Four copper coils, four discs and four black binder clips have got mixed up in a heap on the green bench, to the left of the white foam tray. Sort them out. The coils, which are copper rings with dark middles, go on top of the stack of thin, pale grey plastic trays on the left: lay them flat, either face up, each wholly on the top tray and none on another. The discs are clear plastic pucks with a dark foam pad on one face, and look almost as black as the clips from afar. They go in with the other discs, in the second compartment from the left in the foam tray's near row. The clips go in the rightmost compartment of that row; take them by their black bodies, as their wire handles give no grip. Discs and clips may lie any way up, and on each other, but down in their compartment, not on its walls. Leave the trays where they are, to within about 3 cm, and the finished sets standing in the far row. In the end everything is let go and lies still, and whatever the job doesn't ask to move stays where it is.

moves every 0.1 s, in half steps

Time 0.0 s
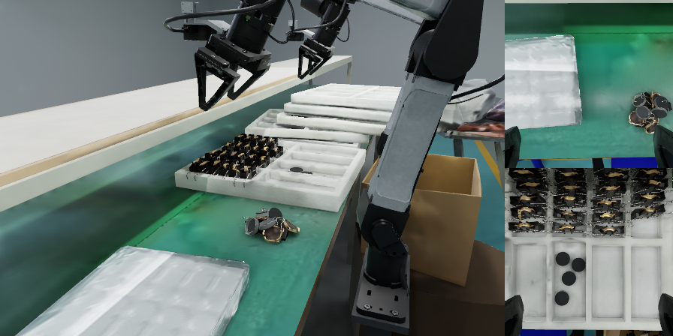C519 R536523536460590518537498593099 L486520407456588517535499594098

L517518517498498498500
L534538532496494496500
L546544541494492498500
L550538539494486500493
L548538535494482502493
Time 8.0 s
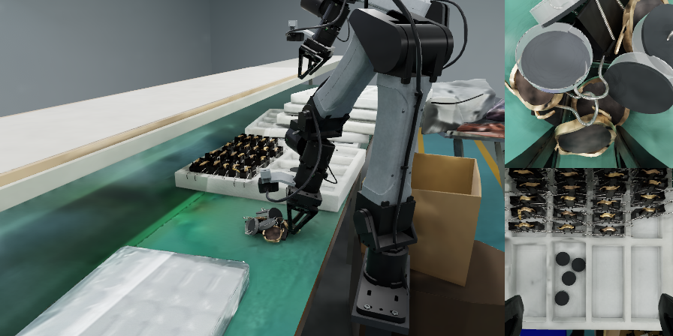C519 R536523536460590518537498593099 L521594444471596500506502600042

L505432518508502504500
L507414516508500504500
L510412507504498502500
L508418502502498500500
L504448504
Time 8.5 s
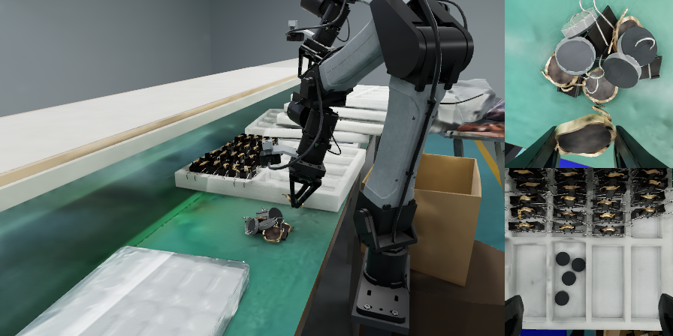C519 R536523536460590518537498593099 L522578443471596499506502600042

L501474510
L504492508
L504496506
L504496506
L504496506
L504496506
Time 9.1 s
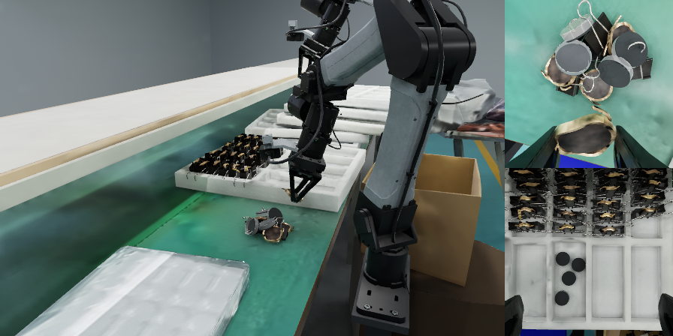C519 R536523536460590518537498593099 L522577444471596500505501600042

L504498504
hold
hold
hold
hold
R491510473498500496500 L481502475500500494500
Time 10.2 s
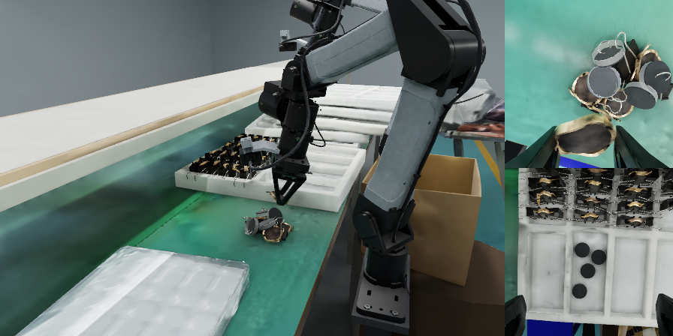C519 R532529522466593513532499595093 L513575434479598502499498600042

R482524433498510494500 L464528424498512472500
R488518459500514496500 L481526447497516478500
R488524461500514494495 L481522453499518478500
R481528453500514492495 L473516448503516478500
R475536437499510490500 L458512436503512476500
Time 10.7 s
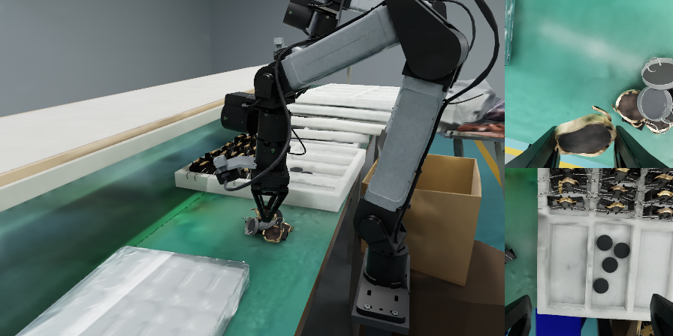C519 R528533509470595511532499595087 L505577420493600500498500600042

R482528459498512492500 L468508460505512484500
R482526459498512494500 L468508462507514484500
R479526449500512494500 L463508452507512482500
R476534433498510492500 L449508437507510480500
R480526457500510494500 L466508458507512484500
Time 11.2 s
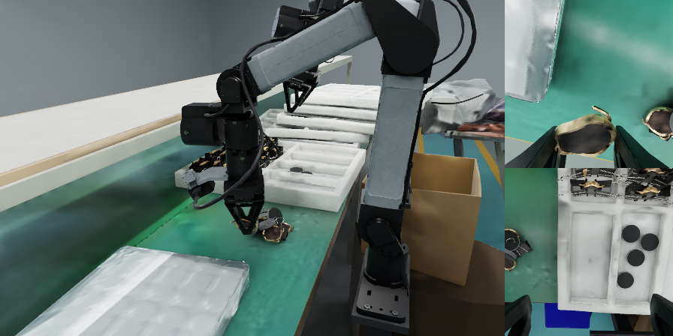C519 R525539497477597509532498595087 L498578410503600502498499600042

R478522457500512496492 L466508458509514486500
R477522447500510496492 L463508452509512484500
R470528430498508494500 L450510435509508480500
R473514452498508498500 L467512454507508486500
R473510452498510502495 L467518454507510486500
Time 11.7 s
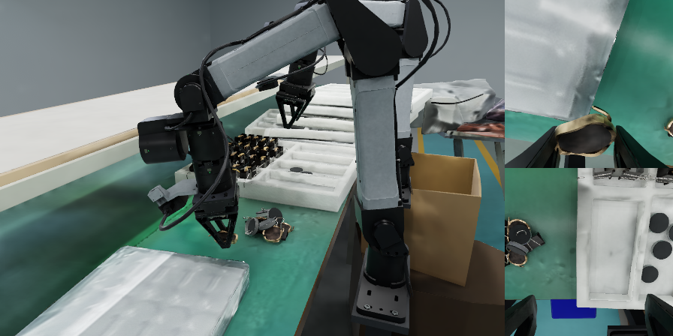C519 R522547485486599509534496594078 L489578399514599504500496600042

R471510444496508502495 L465520448505510484500
R466518430496506498500 L454528431505506482500
R475512451496506498500 L473526448503506486500
R477512451496506500500 L490546463503508490500
R475508445494506500500 L504568472502508492500
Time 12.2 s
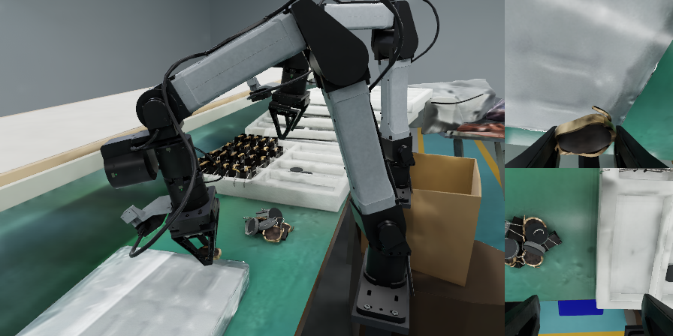C519 R518551475489599509535496594074 L481582391520598506502494600042

R479506453494506500500 L507562476502504492500
R479514451494506498495 L523558481501502486500
R479514445494504498495 L523552487501502488500
R476518431492504496500 L521546489501502490500
R476522427492504494500 L525538489501502490500
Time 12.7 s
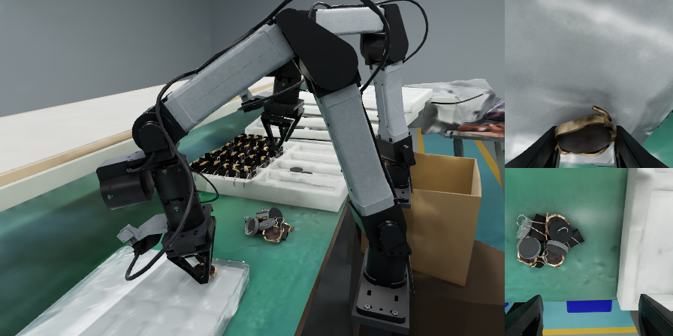C519 R514555464492599507535496594070 L481589390521598506502493600042

R476522429492504494495 L510516495500504496514
R478522429492504492495 L498498498502506502509
R482522431494504492500 L496472496
R484522433494504492500 L494448494
R485520441494504494500 L487428479497504514500
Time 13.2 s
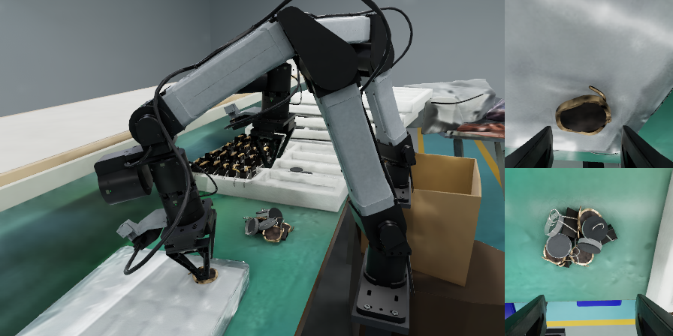C519 R510561451498600504535497594065 L481584390522597506503493600051

R487516449494504496500 L482422469493504526500
R492512463496504496500 L484434467493502526500
R494518468496504496495 L486448457493502524500
R494526470496504496495 L490462455493502518500
R494528470496504496500 L490468455493502518500
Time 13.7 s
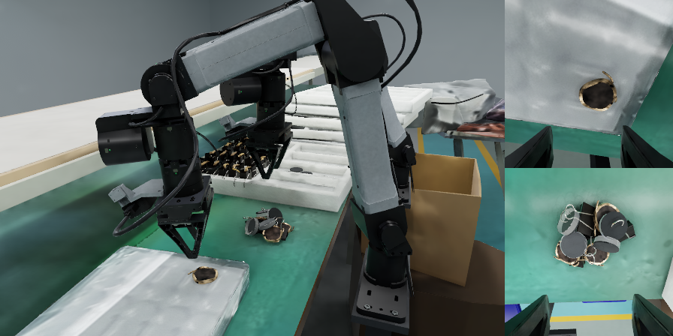C519 R509565446502600503536496593061 L478573385508600503504496600051

R494526472 L488468459493502518500
R491520473496502498500 L490472463493502516500
R493518480 L492480471493502512500
R495520484 L493488480496504508500
R497520486 L495492484496502506500
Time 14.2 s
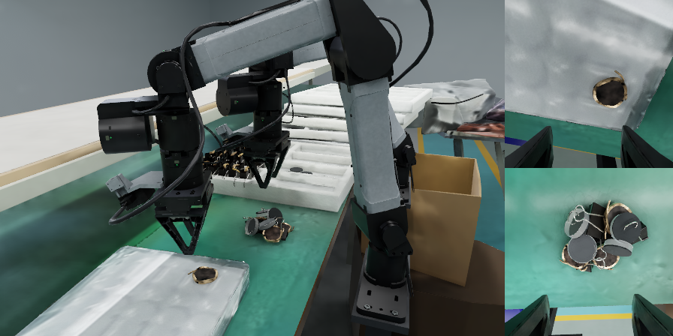C519 R507568443502600502536497593061 L477570382504600501505499600051

R503524490 L495492484498502506500
R506528492 L495492484498502506500
R506522492 L495492484498502506500
R506516494 L495492488
R504510494 L496494492
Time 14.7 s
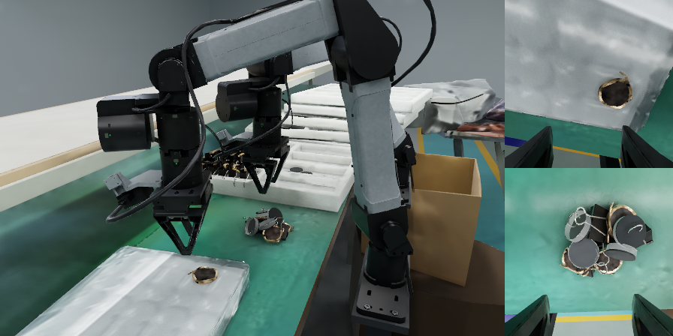C519 R507571443502600502536497593061 L477569381502600500506500600051

R504510492 L498498496
R504508492
R504508492
R504508494
R502508496
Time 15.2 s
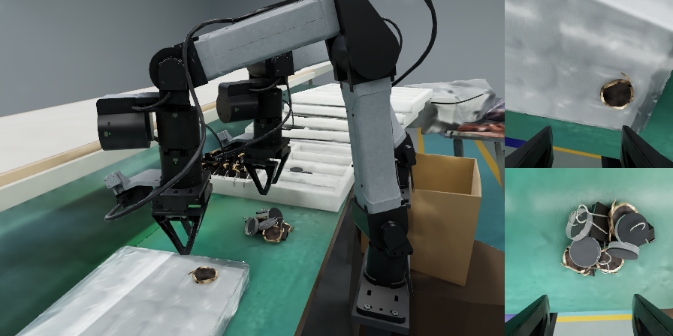C519 R507572443502600502536497593061 L476569380501600500506500600051

R502506500
R500504500
hold
hold
hold
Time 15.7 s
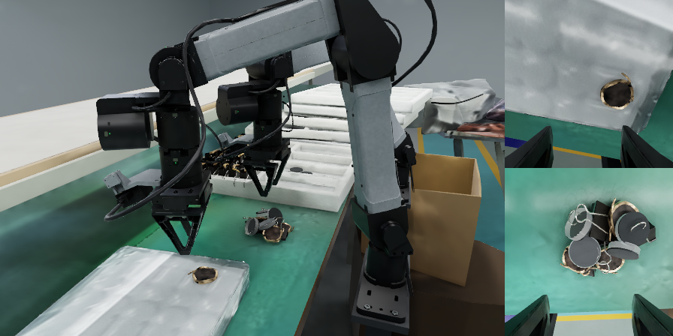C519 R508572443503600502537497593061 L476569380501600500506500600051

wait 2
R498528498500504500495
R496558496500510500495
R500582498502514496493
R506560500504512494495
R508550502502508494500
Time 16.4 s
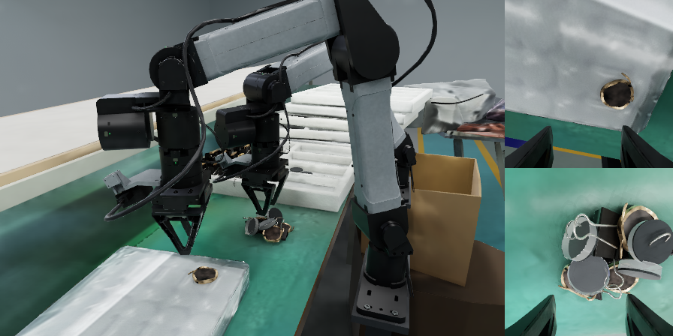C519 R507584442504600502542496591052 L476569380501600500506500600051

R504544500
R504532502
R506528504
R504528502
R502528502
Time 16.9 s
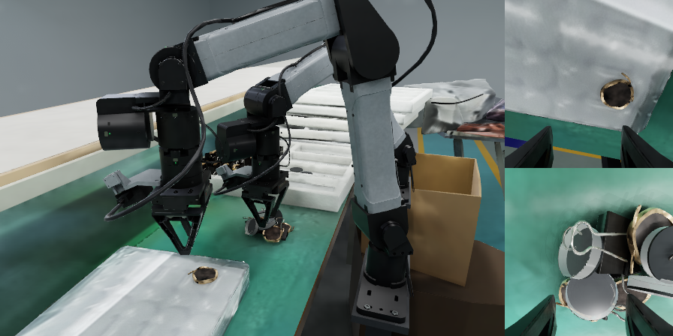C519 R507590441503600501543497590052 L476569380501600500506500600051

R504526504
R504522504
R504518504
R502518504
R502516504
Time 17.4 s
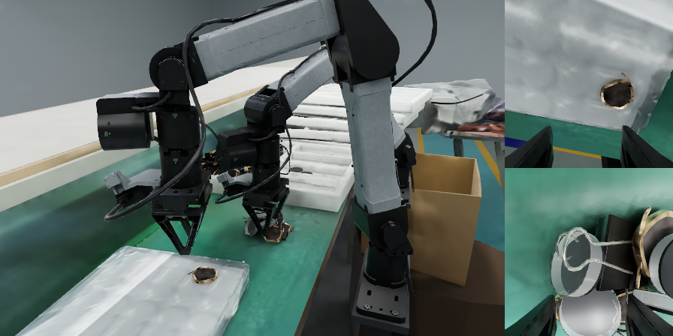C519 R507594442504600502543497590052 L476569380501600500506500600051

R502514504
R504512504
R500502502500500500500
R496492500500500502500
R496490500
R496492500
R496492500
R496492500
R496490500
R496492500
R496492500
R496492500
R496492500
R496492498
R496492498
R494492498
R496492500
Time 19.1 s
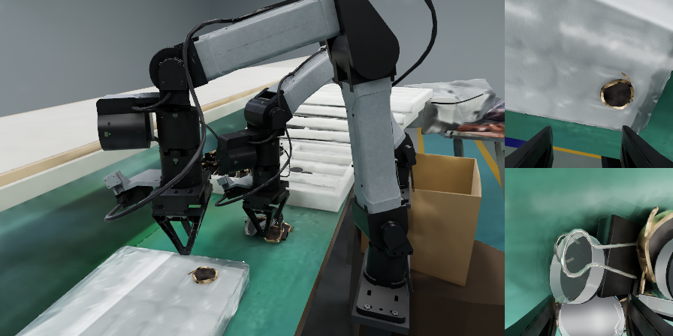C519 R507595441504600501543497590052 L476569380501600500506500600051

R496494498
R498496500
R498496500
R498496500
R498496500
R498496500
R498496500
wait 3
R500498502500500502495
R500498502500500502495
R502498502500500500492
R502498502500500500492
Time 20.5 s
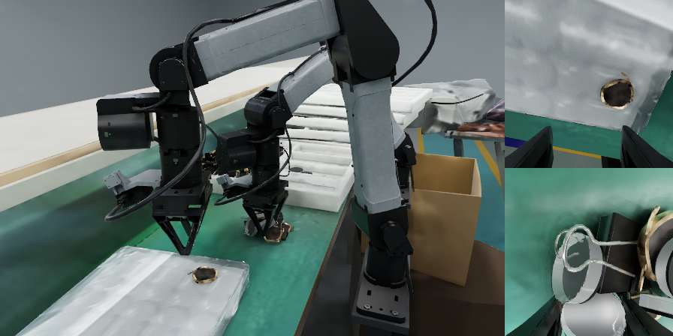C519 R507595441503600501543498590042 L476569380501600500506500600051

R502498502500500500492
R502498502500500500492
R502500502500500500492
R504502502500500498492
R504504502500500498495
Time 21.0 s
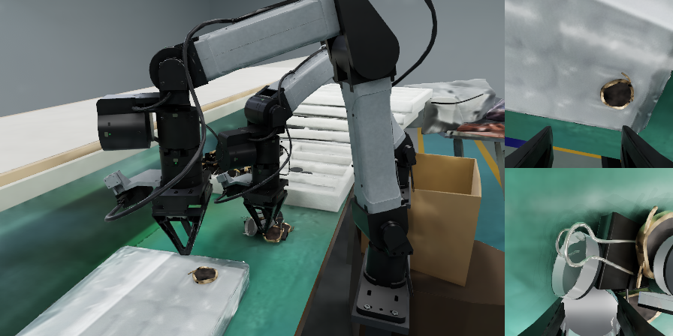C519 R506594441503600501543498590035 L476569380501600500506500600051

R504504502500500498495
R498482498498500502506
R494460496498500504500
R492436494
R488418491496500506500
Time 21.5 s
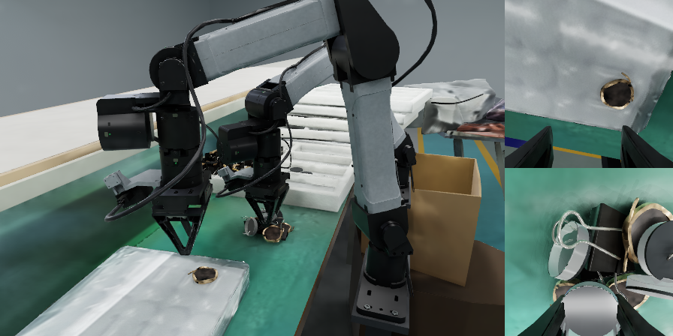C519 R508589442504600502543497590035 L476569380501600500506500600051

R488416491496500506500
R492424494498500502500
R492452494
R488478491
R492494494
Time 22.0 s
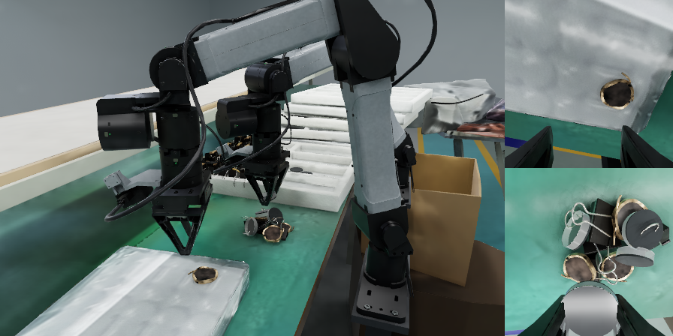C519 R507579442503600502543497590035 L476569380501600500506500600051

R492496496
R492496496
R492496494
R494498496
R498504498
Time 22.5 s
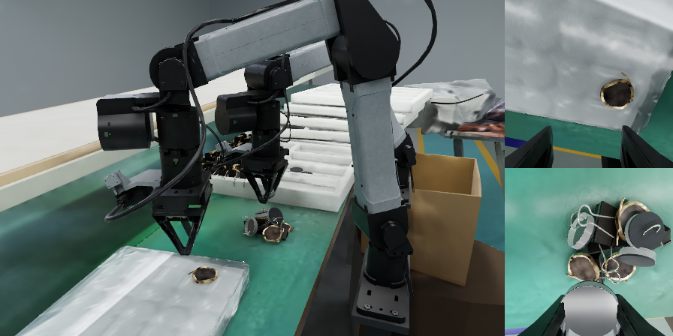C519 R506577441502600501543499590035 L476569380501600500506500600051

R500506500
R500506500
R500506500
R500508500
R500508500
R500508500
R510508529502500504500 L509498517502508498500
R519508557502500508500 L518498533504516496500
R533500582503500510500 L526496545506524496500
R520478573503500514500 L520496543506524496500
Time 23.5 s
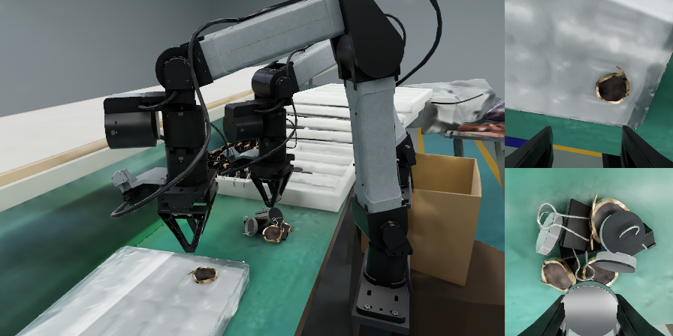C519 R510581448502600502544498590035 L479569382501600500510500599051

R516470573503498518500 L523496549508526496506
R520482577503496518500 L527498556510528495506
R527488592505498516500 L530496564512532495500
R520488575505498514500 L523496553512528495500
R520486573505496516500 L523498551512528495500
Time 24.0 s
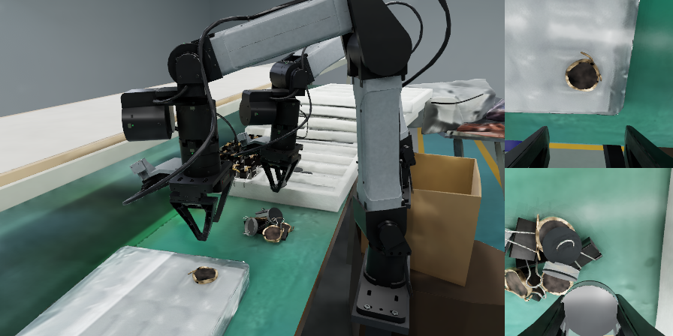C519 R514579462492600502544502590035 L483568390504600503524496597056

R524490579505496516500 L527498556512528495500
R531492594507496516500 L532496564514532495500
R522490573507496514500 L525496553512526497500
R524492571507496514500 L525496553512526497507
R526496578505496516500 L529498556512528495507
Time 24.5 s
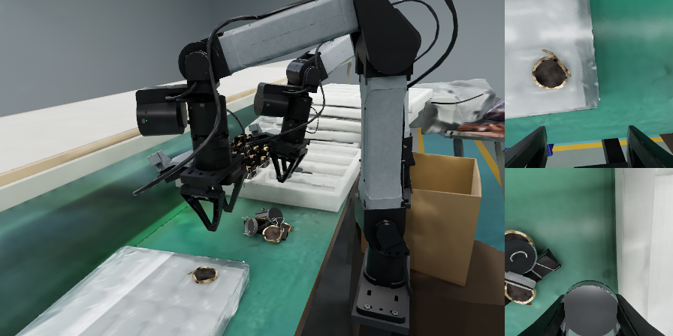C519 R518579476484599503544505590035 L487568398506600507538491592061

R531496592507496516500 L535498562514532495500
R524494571507496512500 L527496552514526495500
R526496568507494512500 L527496552514526495500
R528502574507494512500 L529496556514528495500
R535502588507496514500 L535496562514532495500
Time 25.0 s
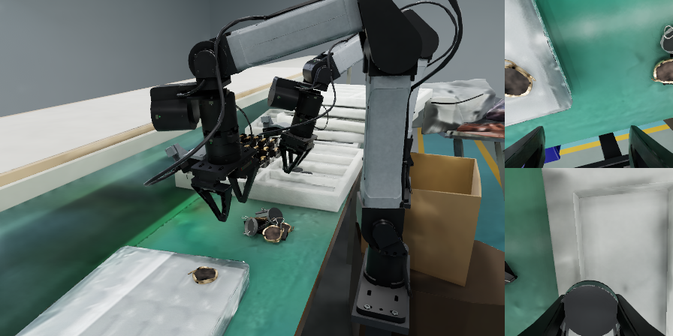C519 R523578492475597505545507589035 L491567407509599511552486585063

R528500568505494512500 L529496552514526497500
R530504564505492510500 L529496552514526497506
R532506566503492512500 L533498554514526495506
R538508576503492512500 L537496562514530495500
R529506554501490510500 L531496552514526495500
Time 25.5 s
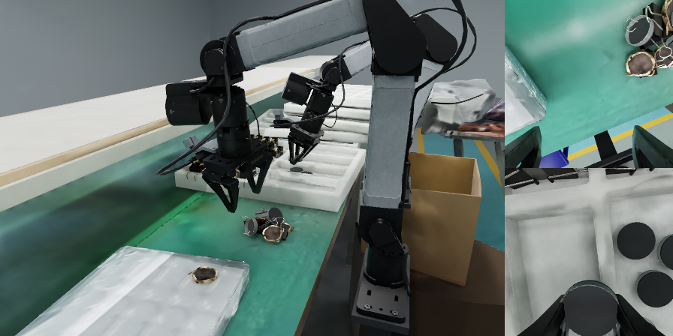C519 R528578509467594510547507588035 L496567415511598515563481575068

R529512548499488510500 L527496548514524495500
R533522552499490510500 L529498546512522495500
R541526562499490512500 L533498550514524495500
R532520542499488510500 L528498542512520495500
R525540523498486506500 L524498539512520497500
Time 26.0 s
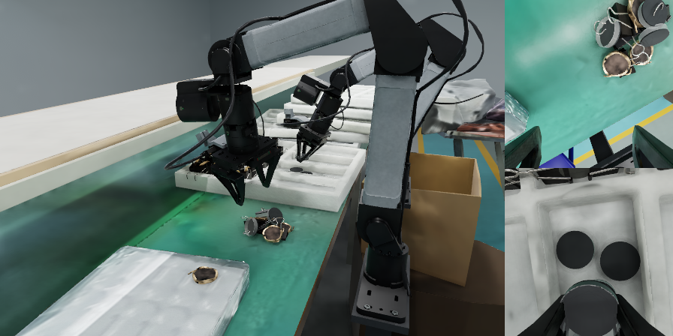C519 R534581522462592511547509588035 L500566422514597518571477567068

R519560515496486502500 L524500539512520497500
R522556505494490498500 L520500533510516497500
R518552493494490496500 L518502531510516497505
R509542488496492500500 L518502531510516497505
R511534489496494500500 L520506533510516497500
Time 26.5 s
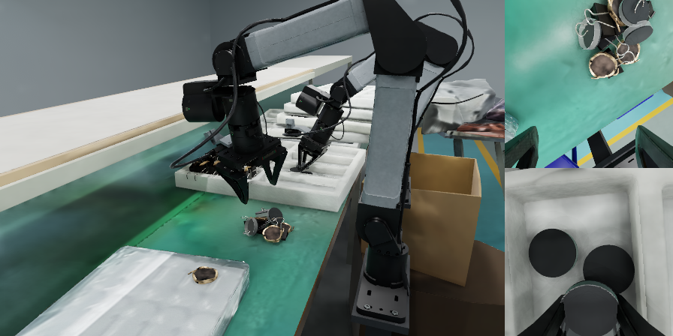C519 R535590525461592510544509589035 L502567425516597520575475561072

R513526489494496498500 L518506533510516499500
R498502492498494504514 L518510531510516499500
R484484493502494508509 L516510529510516499500
R486458495502494508500 L515512525508512496500
R486438497502496508500 L513510521508510496500
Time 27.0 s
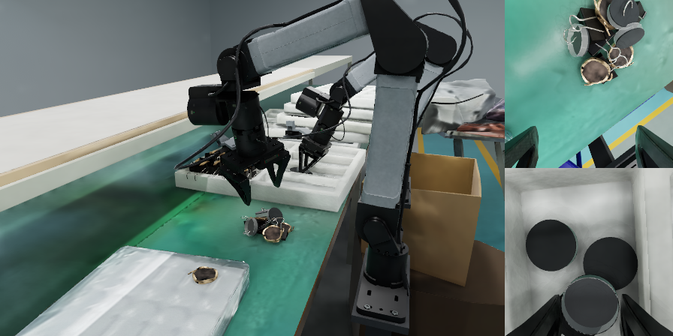C519 R536589524463592508543509590044 L504569428516596521579474556072

R484438499503496512500 L513508519506508496500
R484444499503496512500 L511510517506508496500
R492454496500496508500 L509512517506508496500
R490454495500496508500 L509514515506508496500
R488456497502496508500 L509514515506506496500
